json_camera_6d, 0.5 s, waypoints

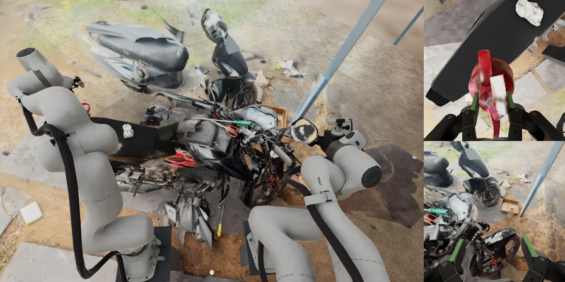R 441 -38 951, -6 -42 91, 100 -5 4, 91. L -703 -159 1134, 0 52 85, 69 62 -38, 46. Camera 1981, 0 -51 -86
{"right": {"position": [0.441, -0.038, 0.951], "rotation": [-0.031, -0.906, -0.423, 0.998, -0.055, 0.045], "gripper": 0.091}, "left": {"position": [-0.703, -0.159, 1.134], "rotation": [0.725, -0.590, 0.356, 0.689, 0.618, -0.378], "gripper": 0.046}}

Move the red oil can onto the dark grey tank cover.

{"right": {"position": [0.441, -0.038, 0.951], "rotation": [-0.031, -0.906, -0.423, 0.998, -0.055, 0.045], "gripper": 0.091}, "left": {"position": [-0.508, -0.147, 1.120], "rotation": [0.656, -0.646, 0.391, 0.755, 0.563, -0.336], "gripper": 0.007}}
